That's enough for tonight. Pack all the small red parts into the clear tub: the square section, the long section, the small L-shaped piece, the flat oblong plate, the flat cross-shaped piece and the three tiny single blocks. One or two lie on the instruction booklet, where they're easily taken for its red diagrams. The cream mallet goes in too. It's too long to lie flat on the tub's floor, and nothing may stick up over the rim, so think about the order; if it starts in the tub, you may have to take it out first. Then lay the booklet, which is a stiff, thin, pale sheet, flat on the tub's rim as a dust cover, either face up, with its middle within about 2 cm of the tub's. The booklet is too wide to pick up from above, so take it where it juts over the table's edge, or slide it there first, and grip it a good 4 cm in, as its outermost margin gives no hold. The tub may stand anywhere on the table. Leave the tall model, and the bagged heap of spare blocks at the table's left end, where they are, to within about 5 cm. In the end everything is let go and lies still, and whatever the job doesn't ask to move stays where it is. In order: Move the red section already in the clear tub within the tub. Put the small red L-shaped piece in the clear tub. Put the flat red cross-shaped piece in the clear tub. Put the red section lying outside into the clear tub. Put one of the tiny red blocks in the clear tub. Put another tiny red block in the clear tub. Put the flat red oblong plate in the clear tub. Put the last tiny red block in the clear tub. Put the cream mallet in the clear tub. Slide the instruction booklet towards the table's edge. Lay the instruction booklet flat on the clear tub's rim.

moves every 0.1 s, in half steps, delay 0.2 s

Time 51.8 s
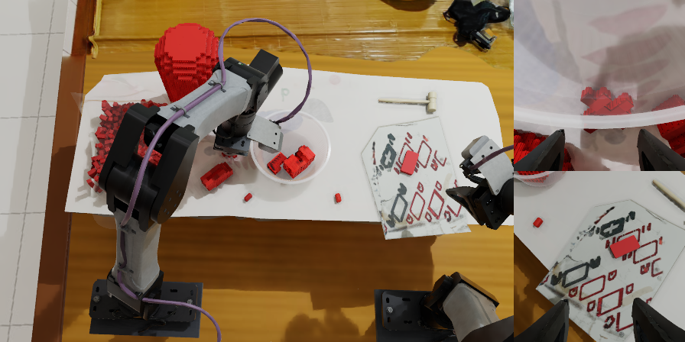C571 R586694312458579545574500567042 L484725346483598502483499401049

R499492508503500506500 L496520496
R499492506503500506500 L495526494
R499492506503500506500 L496522496
R499492508503500506500 L498520498
R499492506503500506500 L498520502
R499492506503500506500 L498524500
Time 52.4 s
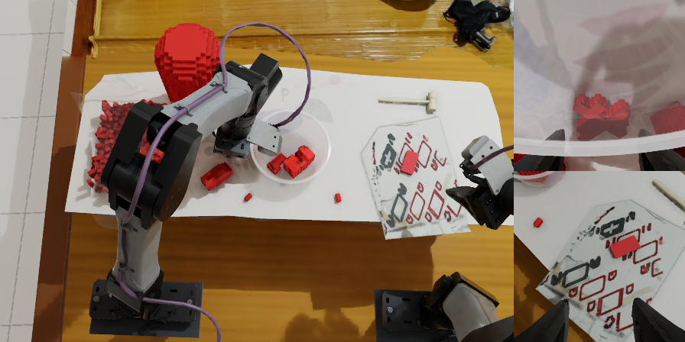C571 R586694312458579545574501567042 L483728345482598501483498402049

R499492508503500506500 L498526500
R499492506 L498520500
R499492506 L498514502
R499492506 L498508500
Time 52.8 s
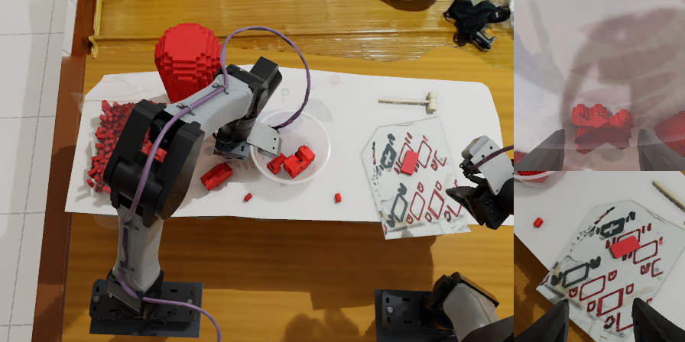C571 R586694312458579545574501567042 L483731345482598501483498402049

R499492506 L498506500
R499492506 L496506498
R501492506 L496506498
R501494506 L498506498
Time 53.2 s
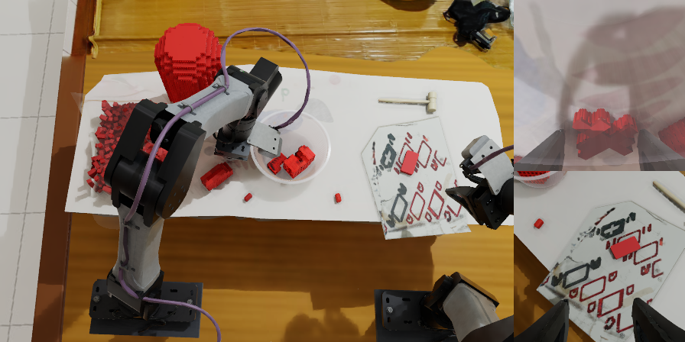C571 R586693312458578546574501567042 L483731345482598501483498402049

R500496504 L496506498
L496506498
L496506498
L496506498
